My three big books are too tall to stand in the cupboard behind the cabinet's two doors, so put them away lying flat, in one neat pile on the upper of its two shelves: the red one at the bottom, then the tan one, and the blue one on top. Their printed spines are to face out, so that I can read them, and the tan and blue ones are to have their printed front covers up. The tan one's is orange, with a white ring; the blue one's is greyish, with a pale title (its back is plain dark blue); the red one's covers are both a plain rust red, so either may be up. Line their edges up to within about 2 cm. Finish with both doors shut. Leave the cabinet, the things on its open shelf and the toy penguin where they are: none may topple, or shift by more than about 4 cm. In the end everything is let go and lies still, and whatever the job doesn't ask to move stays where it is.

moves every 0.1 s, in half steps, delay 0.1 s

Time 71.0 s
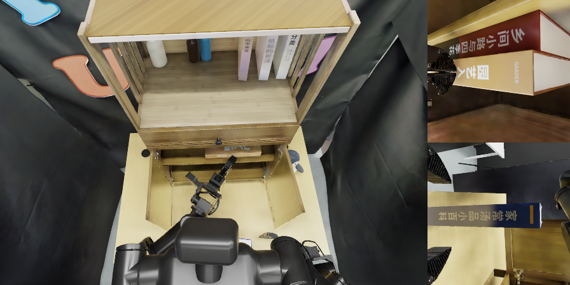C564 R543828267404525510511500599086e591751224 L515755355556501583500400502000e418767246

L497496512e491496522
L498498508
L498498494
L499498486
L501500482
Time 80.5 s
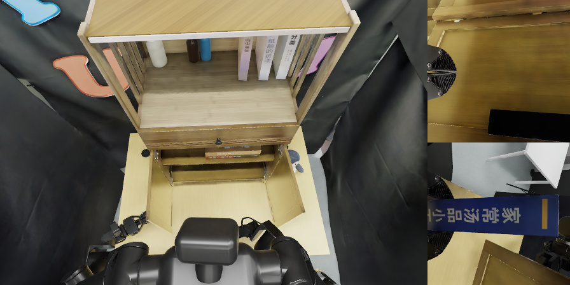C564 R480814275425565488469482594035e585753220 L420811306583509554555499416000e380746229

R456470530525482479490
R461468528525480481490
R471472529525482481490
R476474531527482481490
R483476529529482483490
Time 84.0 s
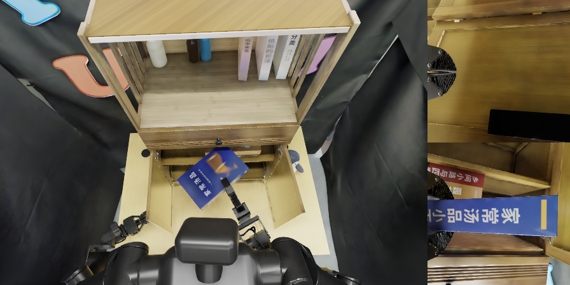C564 R504741326458502591489401497035e599742221 L420811306583509554555499416000e380746229

R557474557497528512490
R555472561501528510490
R555476563504528506490
R551482563504530504490
R549482565504530502490
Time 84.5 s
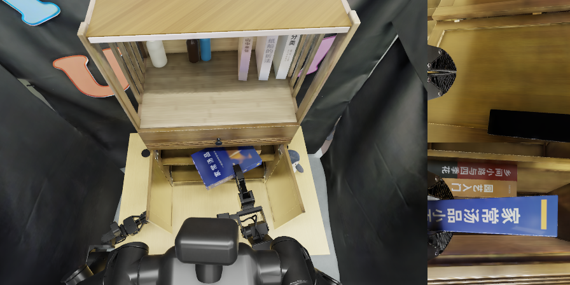C564 R516739340480505598497400504035e586752220 L420811306583509554555499416000e380746229

R541484562506532502490
R533484556510534500490
R520488535508524500490
R499500518504526500490
R489504511506534500490
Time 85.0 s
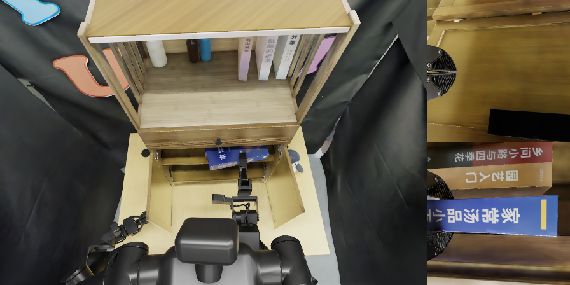C564 R523738352504502600499400502035e566763226 L420811306583509554555499416000e380746229

R486504507504524502490
R492504510502510502490e486510541
R501500512504506500490e517510555
R497492514506504496490
R498494510504504498490
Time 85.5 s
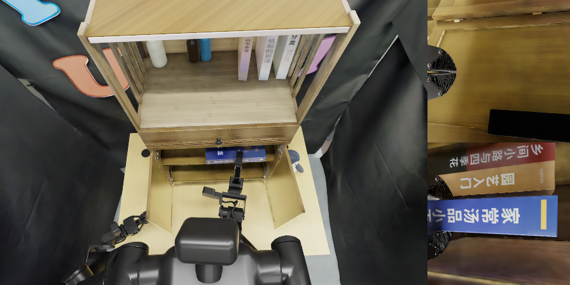C564 R520742354517502598500400502035e554767232 L420811306583509554555499416000e380746229

R503494510504506500490e508504536
R503494510506506500490e514504545
R500488510508504496490
R500490506506502498490
R504490502
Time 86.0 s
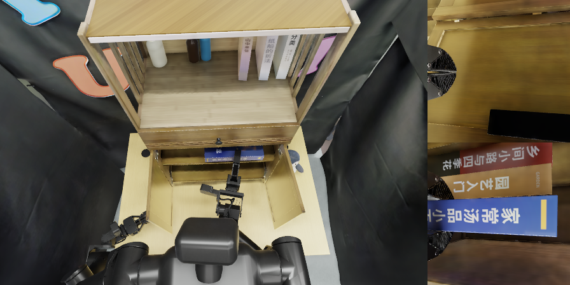C564 R519744357519502598500400502035e554768238 L420811306583509554555499416000e380746229

R506486500e507500516
R506486500e507500516
R506484500
R506486498
R506488498
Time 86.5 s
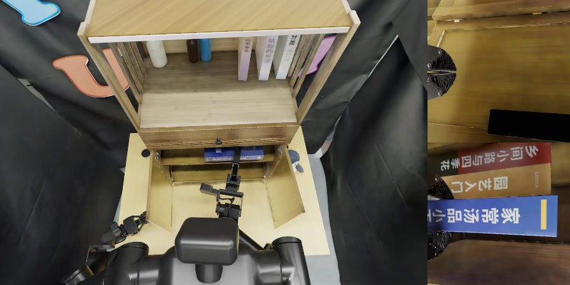C564 R519744357519502598500400502035e555768240 L420811306583509554555499416000e380746229

R504490498
R502494500
R502496500
hold
hold
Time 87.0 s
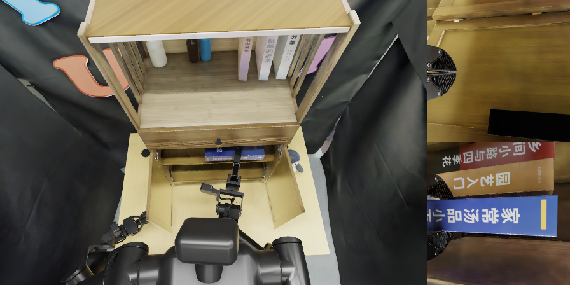C564 R519743357520500598500400500035e555768241 L420811306583509554555499416000e380746229

hold
R498504498
R498510498500496500490
R498516498e523498515
R500516498e519498519
R496506502500500498525
R498504502498500498524
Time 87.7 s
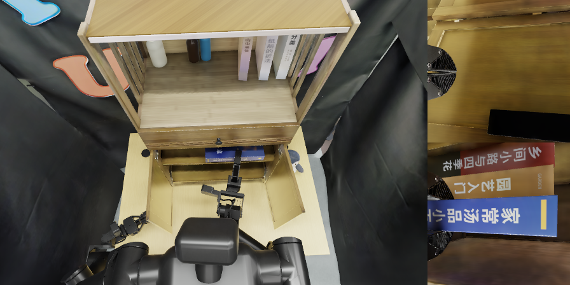C564 R519744357519500598500400500036e558768242 L420811306583509554555499416000e380746229

R500504500498500500521
R500508500496500502509
R498514500
R498514500
R498514500
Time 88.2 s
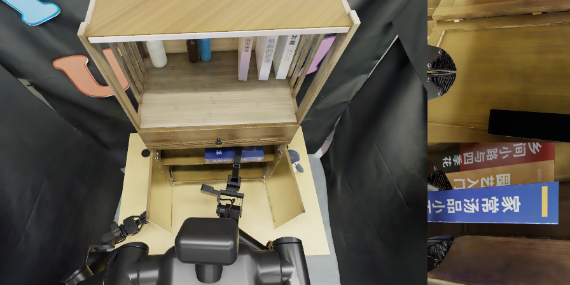C564 R519743357519499598499400499058e559767243 L420811306583509554555499416000e380746229

R498510500
R498506492498488500500
R499504482500476500500
R499498470502468498500
R498498464500462498500
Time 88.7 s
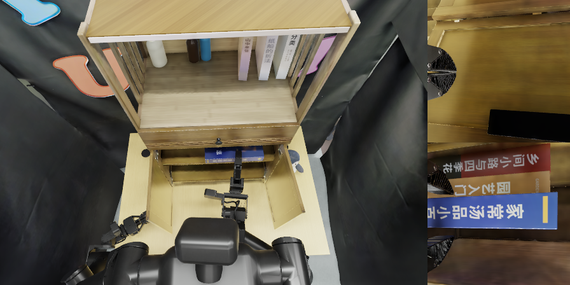C564 R519745355508500600500400500058e569764242 L420811306583509554555499416000e380746229

R498498462500460500500
R498496462500462500500
R472496469500472498500
R447496475500482498500
R461502488498492500460
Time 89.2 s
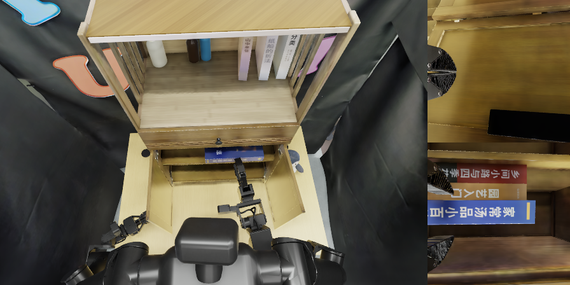C564 R515745347478500598499400500058e595750242 L420811306583509554555499416000e380746229

R488502497500498500460
R498500500500500500460
R500500500500500500470
R500500500500500500481
R500500500500500500493
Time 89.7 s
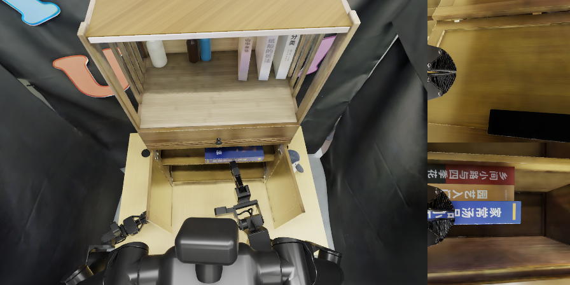C564 R512745346476500597499400500004e594752242 L420811306583509554555499416000e380746229

hold
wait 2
R499500514
R499500528
R498496540
R500496548
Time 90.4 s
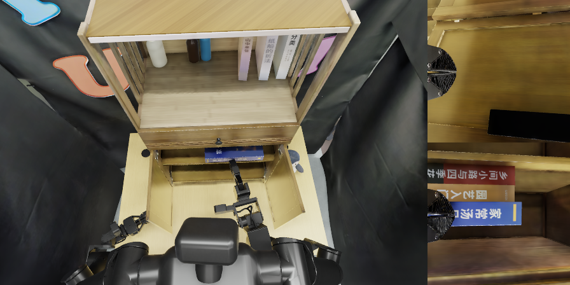C564 R512745349476501597499400501000e593752244 L420811306583509554555499416000e380746229

R502496546
R502496540e489508511
R501496528e490508505
R503498520
R501500510
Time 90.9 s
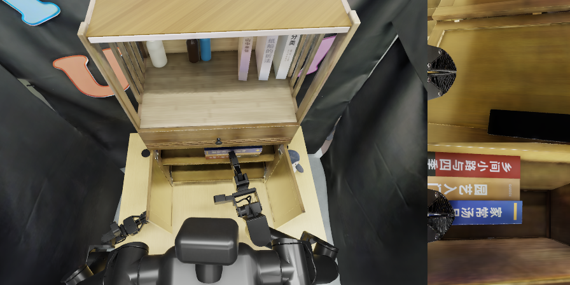C564 R511745358476500597499400500000e591754249 L420811306583509554555499416000e380746229

R502500506
R500500494
R501500486
R501500482
R501502484
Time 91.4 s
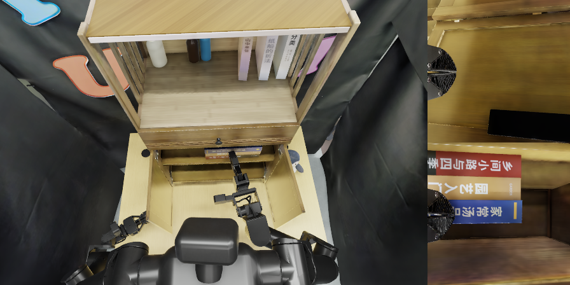C564 R511744358476500597499400500000e591754248 L420811306583509554555499416000e380746229

R501502486
R501502486
R501500486
R499500488
R498502492
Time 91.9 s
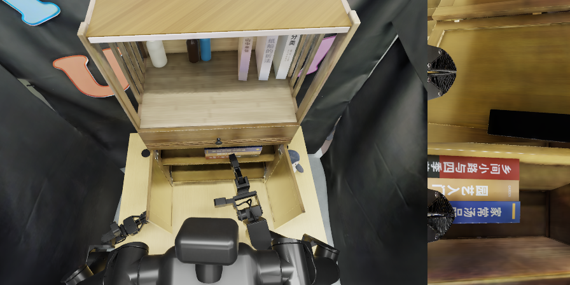C564 R512744354476500597499400500000e592753246 L420811306583509554555499416000e380746229

R500502496
hold
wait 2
R507510482496494504500
R514520467492490508500
R520528453488486507500
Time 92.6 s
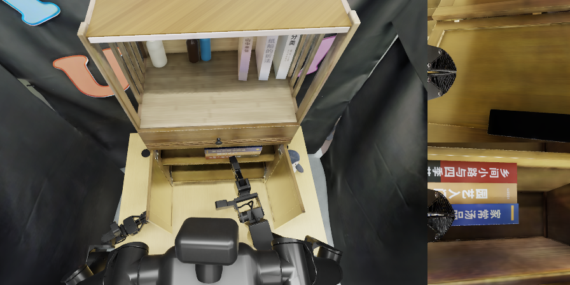C564 R512746352473502596502400502000e595750245 L420811306583509554555499416000e380746229

R523530445486482509500
R523532441486484509500
R521532441486486507500
R517536441484488507500
R517534443484488507500e544412496
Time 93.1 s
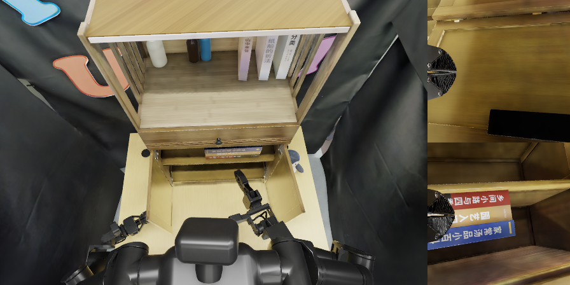C564 R518755338460511591510402516000e612730240 L420811306583509554555499416000e380746229

R515536441484488509500
R517536441486490507500
R515540441486492507500
R513540443484492507500
R515544443484494507500
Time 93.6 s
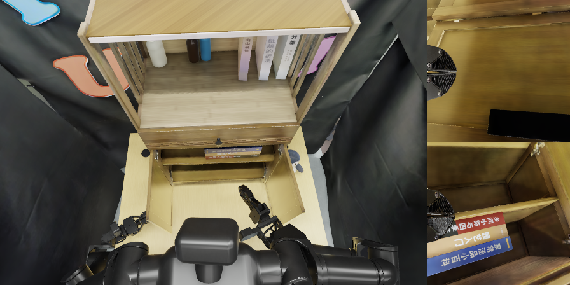C564 R522764323452519586516406530000e620710244 L420811306583509554555499416000e380746229

R515544445486496507500
R517550445486498507500
R519550447488498505500
R519552447488498505500
R521552447486500507500
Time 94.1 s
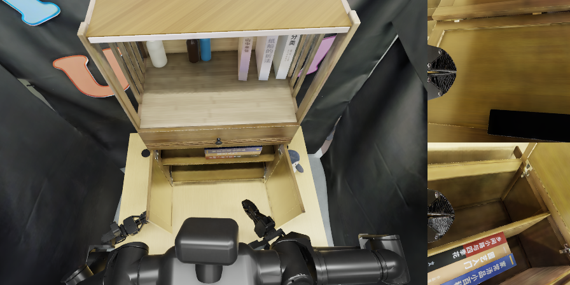C564 R526775310448525582522411541000e621702249 L420811306583509554555499416000e380746229

R524552451486500507500
R528552453488500505500
R530552453490500503500
R530552453490500503500
R534550458488500505500
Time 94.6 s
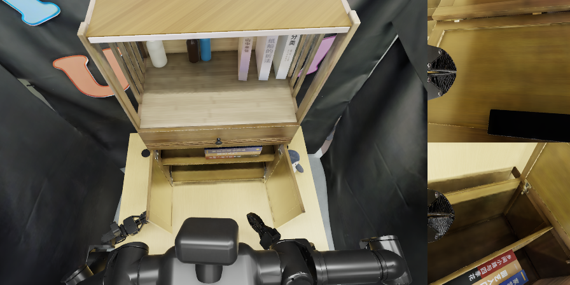C564 R532787298446530579527418550000e621702247 L420811306583509554555499416000e380746229

R540548462488500505500
R546548464488500505500
R546548462488502507500
R548544462486500507500
R550542462484500507500
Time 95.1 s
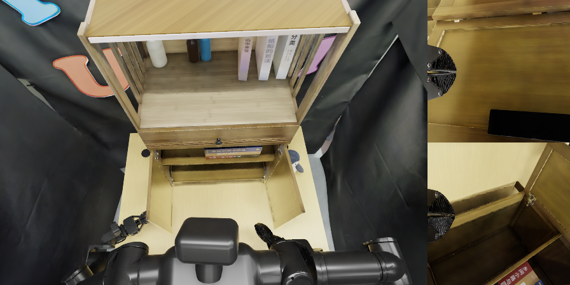C564 R542798288444534575533426558000e621703246 L420811306583509554555499416000e380746229

R554540465482498505500
R552540463480496505500
R552538463478494507500
R554538463476494507500
R560534469474492505500
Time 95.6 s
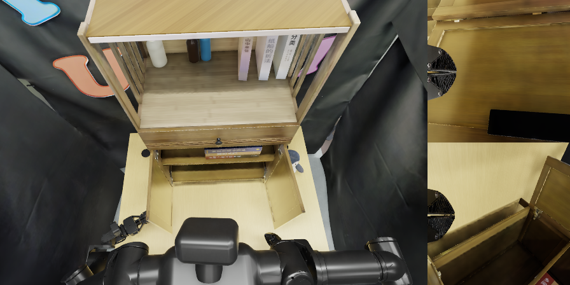C564 R554808279439543566536441572000e621702246 L420811306583509554555499416000e380746229

R561532475472492505500
R567526487474494505500
R570520495474494503500
R572514510474496503500
R571506520476496501500
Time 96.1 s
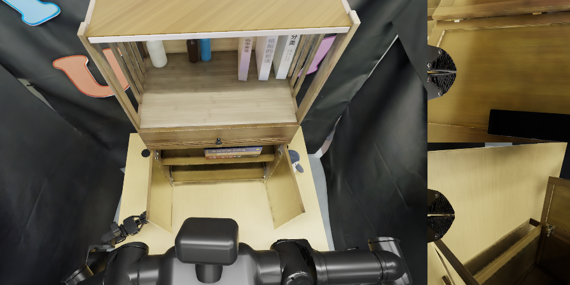C564 R570815273432555548533464587000e621702247 L420811306583509554555499416000e380746229

R562498535478498501500
R556492547480498503500
R543488558484500505500
R533486566488500507500
R519484567490500509500
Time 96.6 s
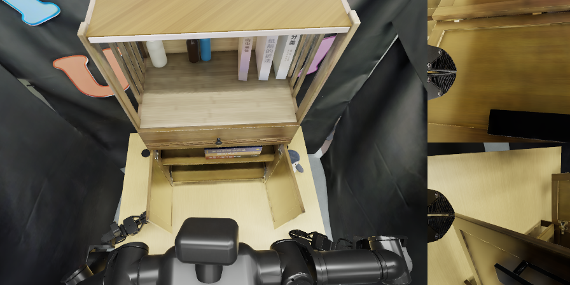C564 R583814283429562535532485593000e621703248 L420811306583509554555499416000e380746229

R516484575492502510500
R506488574493502514500
R500488576495504514500
R498492550500504508500
R494494546504502508500e491538478
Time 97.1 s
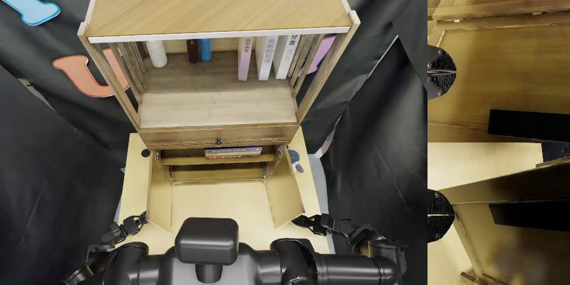C564 R585811299423557530535497594000e620709244 L420811306583509554555499416000e380746229

R492500544499502512500e485552473
R495496554501506512500
R498496536504504506500
R495496528506502506500
R493500524504502508500
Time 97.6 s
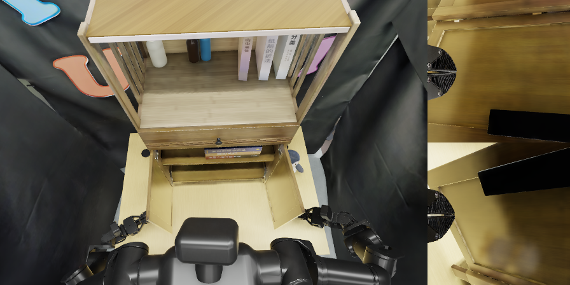C564 R583811307419550531536500593000e618718241 L420811306583509554555499416000e380746229

R493500528504504508500
R495500524504502506500
R495500520
R497500518502502504500
R495500514502502504500
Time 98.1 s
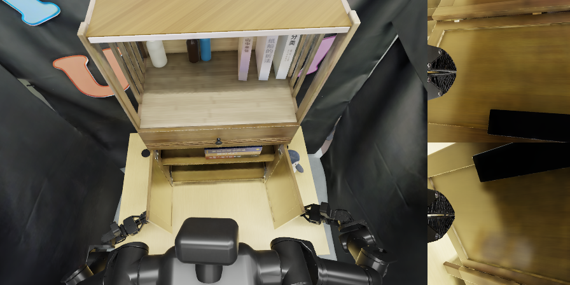C564 R582812312417545533537500593000e615725241 L420811306583509554555499416000e380746229

R495502514504502504500
R495500512502502504500
R498500508
hold
hold
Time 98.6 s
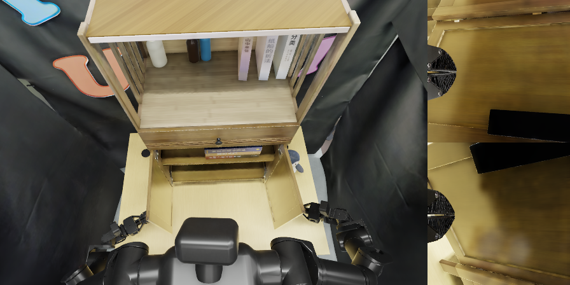C564 R581812314416543535538500592000e613728241 L420811306583509554555499416000e380746229

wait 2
R484498499 L516502501
R470498497 L532502502
R456500490 L548502500
R451500488 L554502501500498500500
R449498487500504500500 L550500500500496500500
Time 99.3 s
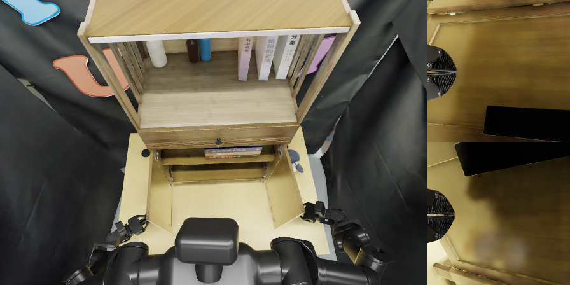C564 R575812314417542536539499592000e615725240 L427811307583509555556500417000e380746228

R453500488500508500500 L546500500500494500500
R443502487498512502500 L556500505500488500500
R432500491498516502500 L566500507500482500500
R426498494498518502500 L570498511500480498500
R428498498498518502500 L567498517500480498500e530516465
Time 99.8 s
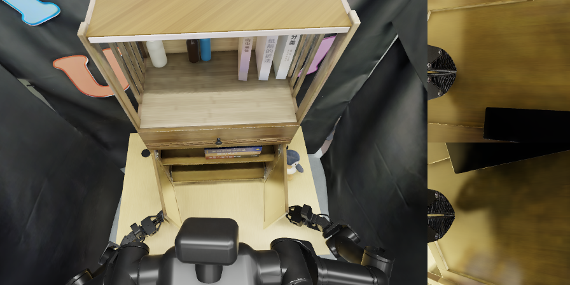C564 R561812314422542546551499586000e617720239 L441812309576509565565501424000e382746224

R430498507498518502500 L565498527500480498500e536520470
R429498512500520502500 L560496535500480498500
R431496521500520502500e489520475 L556496541500480500500
R433496525500520502500 L554496545500480498500
R440492537502522502500 L550496549500480498500
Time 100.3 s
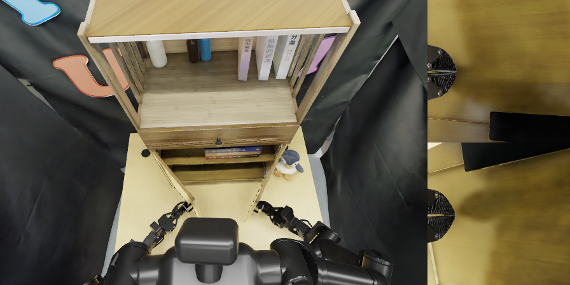C564 R545813318432543560566499575000e616721236 L457812317562509578578500438000e391751218

R442492541502520502500 L547496552502480500500
R446490547502520502500 L541494558502480500500
R447490551502520502500 L537494562500480498500e560532505
R453490556502522502500 L531494566500480498500e562532509
R457492560502522502500 L525494569502478498500
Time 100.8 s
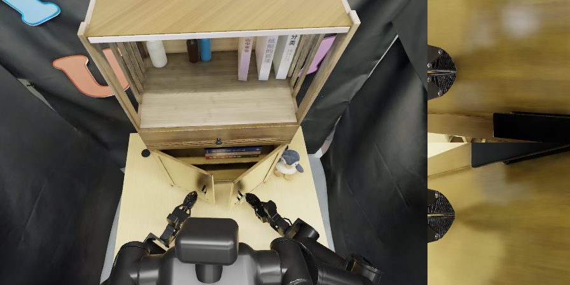C564 R532813329446543572580499560000e610732232 L468813331547509588588500453000e403759219

R463492562502520502500 L517496569502480500500
R467490564502520502500 L513498569500480500500
R475490565502520502500 L506498548500486500500
R481490563502520502500e450552506 L503498528502492500500
R490494546502514500500e462538502 L499502518
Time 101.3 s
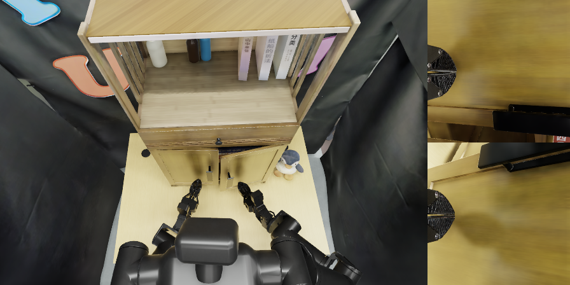C564 R525812344460543581590500544000e600745233 L472812346532508594595500468000e415765224

R497494528502508500500 L501500518500496500500e497504518
R503498520500506500500 L499498512e491500516
R501498520500506500500
R501498514 L495498486
R502498506 L492494470
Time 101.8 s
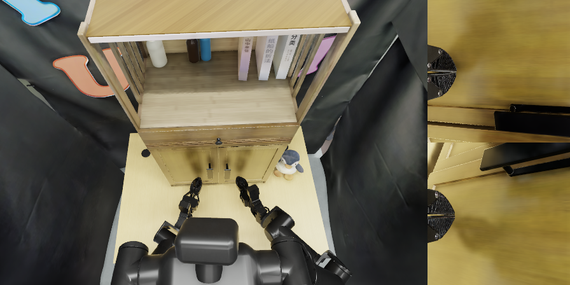C564 R523812350465543584592500538000e595750234 L472812348530508595595500470000e415765226

R507492486 L490494451500500500514
R509486470 L489492445500500500505
R512480455500500500514 L481484449498500502534
R515478447500500500506 L472474457500500502530
R520472451500500500535 L468470458500500500540
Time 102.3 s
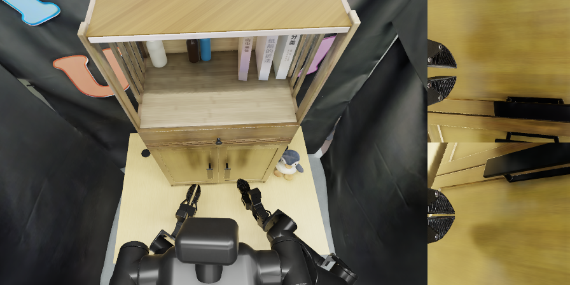C564 R525808344466542584593500538004e598746231 L468808337530509595595500470019e409761217

R528468457498500500531 L468472458500500500540
R532464462500500500540 L468472458500500500540
R532464464500500500540e533446478 L468472458500500500540
R524476469498500500540 L481484475500500500540
R515484481500500500540 L494496492500500500529
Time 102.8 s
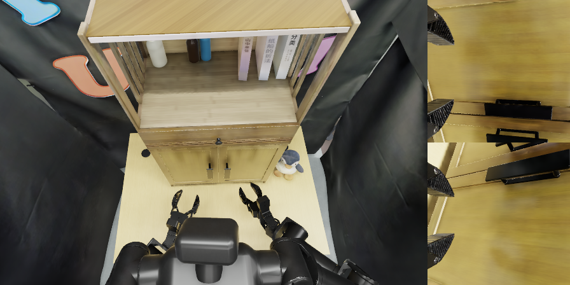C564 R532800334466542584593500537058e607734226 L461801327530508595595500470083e401754209

R509488486500500500540 L498498500500500500516
R509490488500500500529 L498498500500500500506
R506490492500500500516
R506494492500500500506
R506492492
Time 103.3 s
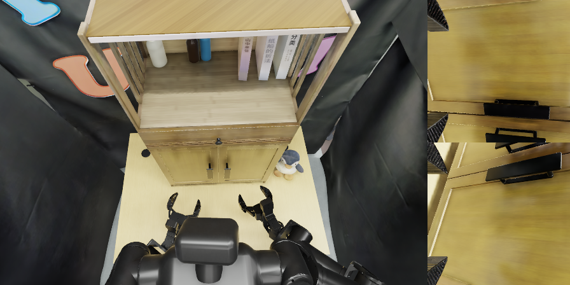C564 R535797331466542584593500537106e610729225 L461801326530508595595500470106e400753209

R506492492
R504494494
R502496496
hold
hold
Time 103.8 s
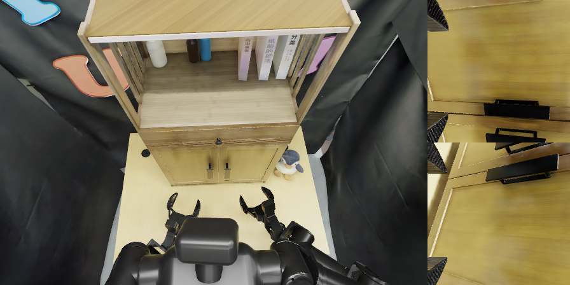C564 R536796330466542584593500538106e611727224 L461801326530508595595500470106e400753209

hold
hold
hold
hold
hold
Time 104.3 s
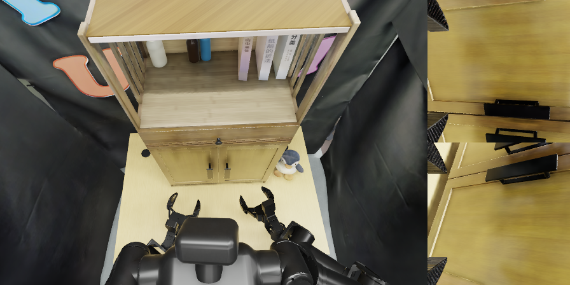C564 R536796330466542584593500538106e611727224 L461801326530508595595500470106e400753209

hold
hold
hold
hold
hold
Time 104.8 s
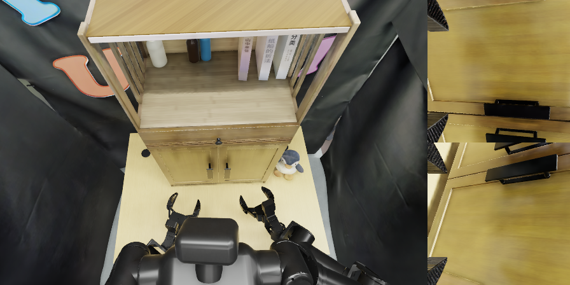C564 R536796330466542584593500537106e611727224 L461801326530508595595500470106e400753209

hold
hold
hold
hold
hold
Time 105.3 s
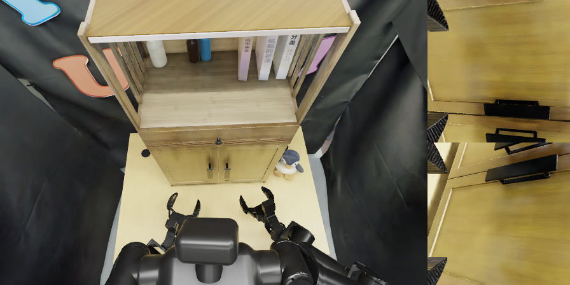C564 R536796330466542584593500537106e611727224 L461801326530508595595500470106e400753209

done
